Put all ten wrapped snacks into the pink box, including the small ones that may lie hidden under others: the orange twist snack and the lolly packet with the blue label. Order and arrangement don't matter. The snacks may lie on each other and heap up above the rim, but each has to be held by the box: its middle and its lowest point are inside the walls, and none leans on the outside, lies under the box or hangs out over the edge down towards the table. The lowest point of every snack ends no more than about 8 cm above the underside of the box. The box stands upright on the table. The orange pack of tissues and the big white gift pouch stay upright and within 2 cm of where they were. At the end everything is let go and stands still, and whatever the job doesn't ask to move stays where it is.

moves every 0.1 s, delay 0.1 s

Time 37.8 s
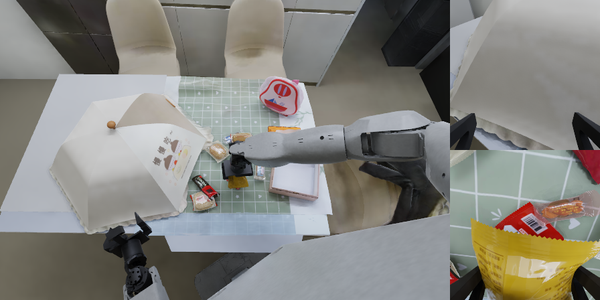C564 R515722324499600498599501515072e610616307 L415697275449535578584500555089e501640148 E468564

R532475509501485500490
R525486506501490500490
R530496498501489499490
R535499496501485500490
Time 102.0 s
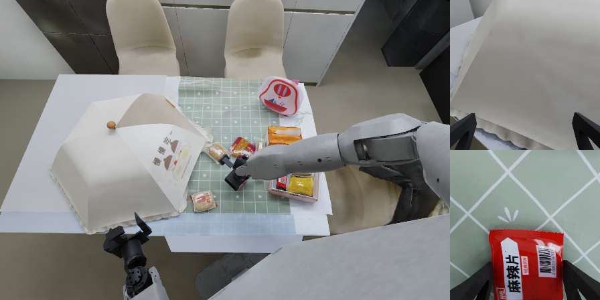C564 R515735323490599509569500573062e608618306 L415697274448535578584500555089e501640148 E468564

R507443504501495500490
R519458506502494499490
R529473507502494499490
R533484505501494498490
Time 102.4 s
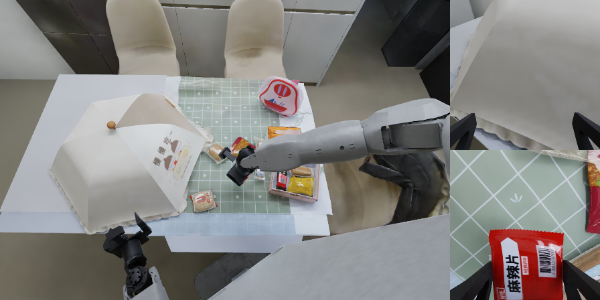C564 R518716324489599511563498577062e618610310 L415697274448535578584500555089e501640148 E468564

R536491504501494498490
R537495503501494499490
R537497502501494499490
R539497505502494499490
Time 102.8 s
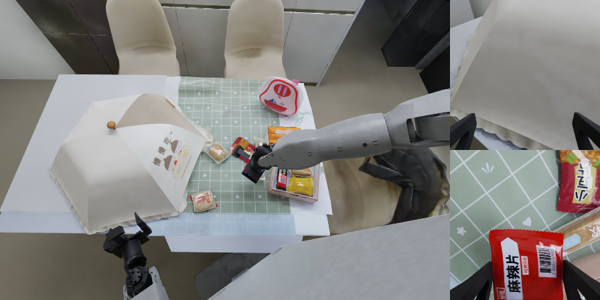C564 R532714326491599513556494583062e628602310 L415697274448535578584500555089e501640148 E468564

R538497505501494499490
R537496504501495498490
R538496505502495498490
R536496504501494499490
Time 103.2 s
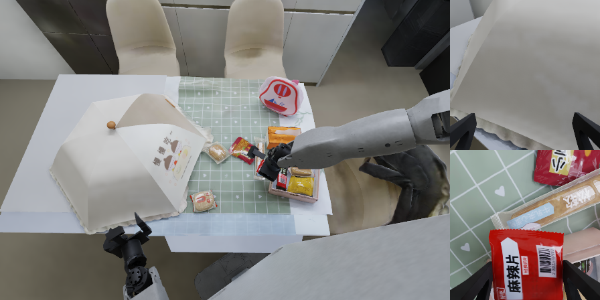C564 R547714328492598516549490587062e637594309 L415697274448535578584500555089e501640148 E468564

R537497504501495499490
R538496506502495499490
R537496505501494499490
R537497504501495498490
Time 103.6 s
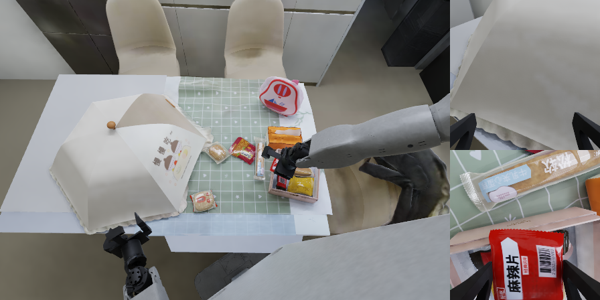C564 R562714330491598518540487590062e645587308 L415697274448535578584500555089e501640148 E468564

R537496505502495498490
R536496505502495499490
R537497504501495499490
R537503503501495498490
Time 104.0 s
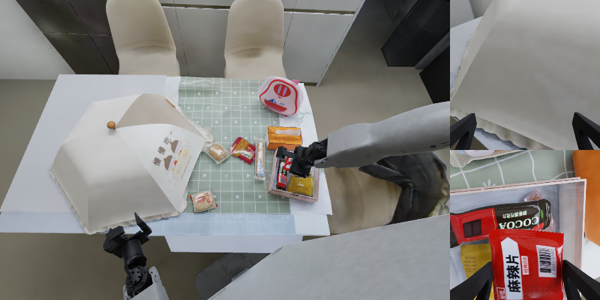C564 R576714333491597521532483593062e651580306 L415697274448535578584500555089e501640148 E468564

R535509504501495498490e511494489
R532511503501495498490e509498489
R523509496500496499490
R516515489
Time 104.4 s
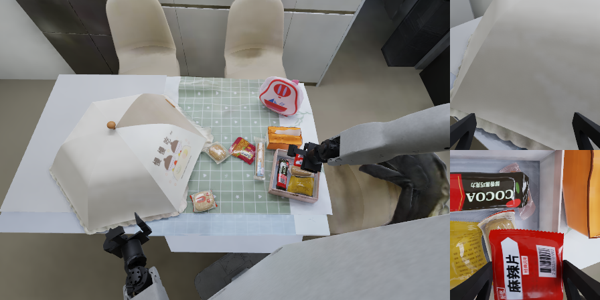C564 R587716338490596525525478594062e654577303 L415697274448535578584500555089e501640148 E468564

R505517492
R499514498
R498512497
R500510496
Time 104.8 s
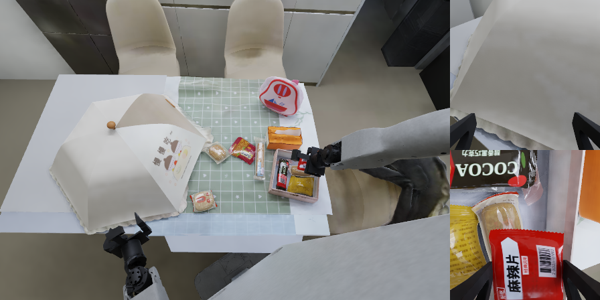C564 R591722336492597525524478594062e654580302 L415697274448535578584500555089e501640148 E468564

R500508496
R500507497
R500507496
R500507496499499500490
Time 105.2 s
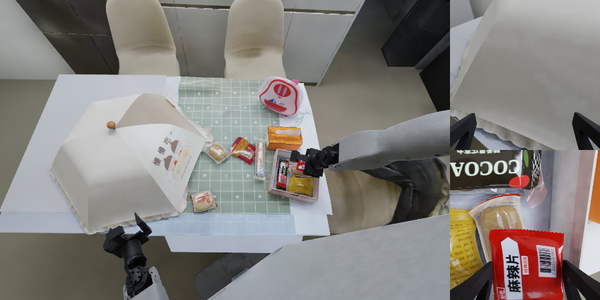C564 R591725337491597525524478594062e652582302 L415697274448535578584500555089e501640148 E468564

R500506495
R500503495
R499501496
R499499496
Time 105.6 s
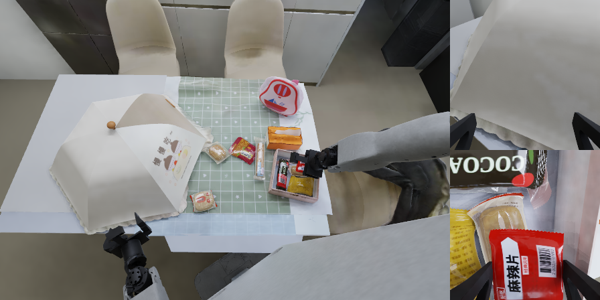C564 R591727336491596525524478595062e651584302 L415697274448535578584500555089e501640148 E468564

R500499496
R499499496
R500499497
R500499498
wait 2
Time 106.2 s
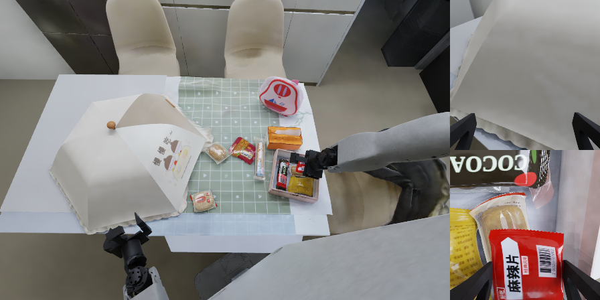C564 R591728336491597524523479595062e651584302 L415697274448535578584500555089e501640148 E468564

hold
R500499499500500500514
R500499500500500500510
R500498500500500500508
hold
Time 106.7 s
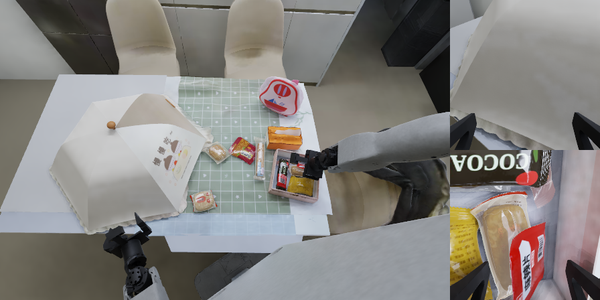C564 R591728336491597524523479595070e651584302 L415697274448535578584500555089e501640148 E468564

hold
hold
R498477500
R495455499
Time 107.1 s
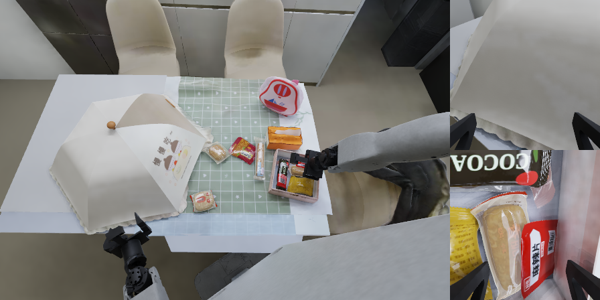C564 R590727335491597523523479595070e652583302 L415697274448535578584500555089e501640148 E468564

R483459497499499501519
R476473500500497501519
R470484497500496501511
R460492490498496503500
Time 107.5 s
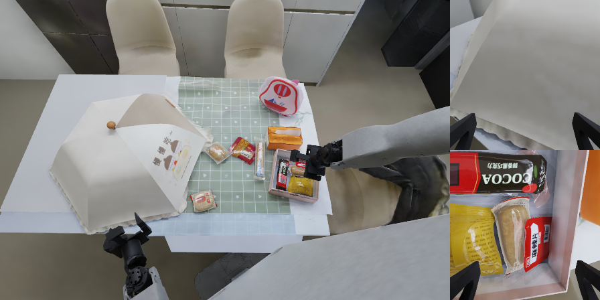C564 R586715332492597522521481596088e655577302 L415697274448535578584500555089e501640148 E468564

R459497490498496503500
R461499490498495502500
R461498492499495502500e488518501
R460498492499495503500e488519501
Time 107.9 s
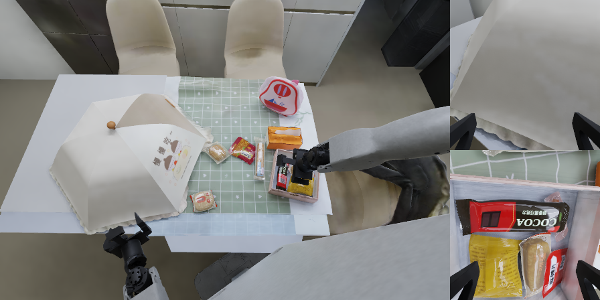C564 R571714328488598518516484597089e651582304 L415697274448535578584500555089e501640148 E468564

R461500488499495503500
R467505479496495501500
R463502484497495501500
R461499490499496502500
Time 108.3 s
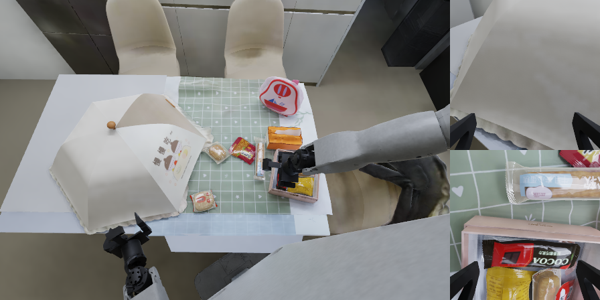C564 R557715323485598514510487599089e646589305 L415697274448535578584500555089e501640148 E468564

R459498492499496503500
R460498492499495502500
R460498492498495502500
R460498492498495503500
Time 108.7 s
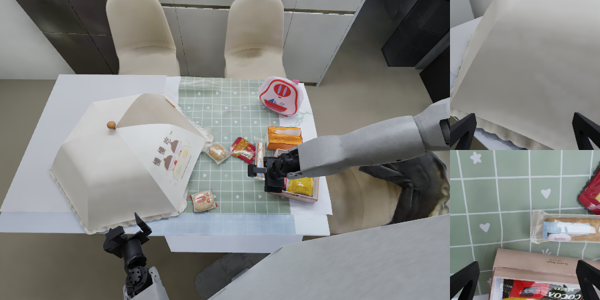C564 R542716318481598510504490599089e638596307 L415697274448535578584500555089e501640148 E468564

R462499492499495502500
R463499491499496502500
R461499490499496502500
R460499490499495502500
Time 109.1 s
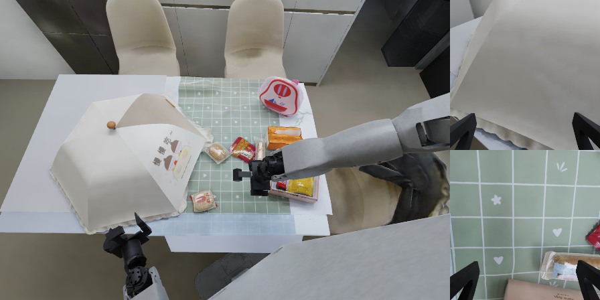C564 R528716314478597507499493600089e630602309 L415697274448535578584500555089e501640148 E468564

R461499490498495502500
R460498491498495502500
R460498492499495502500
R461498492499495502500
